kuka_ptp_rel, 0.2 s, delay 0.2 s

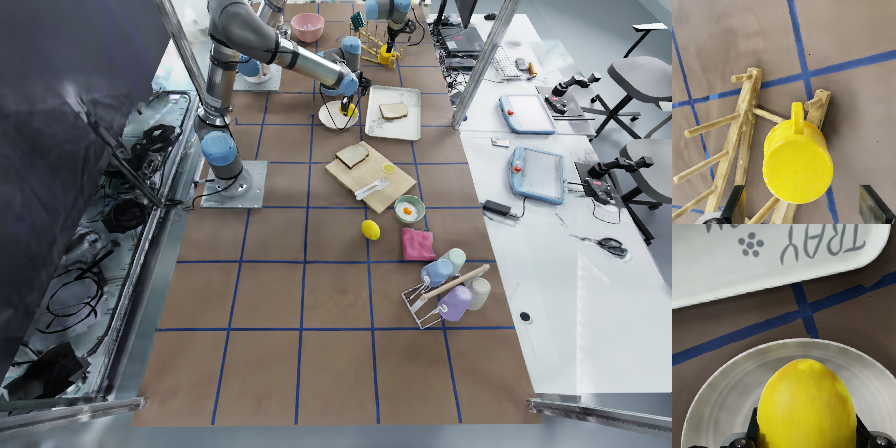R joints 117 -63 98 -126 -91 47, 485 29 62, -1 0 -100, -33 -94 0, 56. L joints -85 -125 -79 -63 120 18, 709 435 148, 0 51 -86, -21 -84 -50, 78. Camera 423 -1126 1010, 1 49 -87, 100 0 1

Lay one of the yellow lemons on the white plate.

R: PTP_REL {A1 -0.01, A2 0.29, A3 0.16, A4 -0.45, A5 0.00, A6 -0.01}
R: GRIP(15.1)
L: GRIP(77.6)
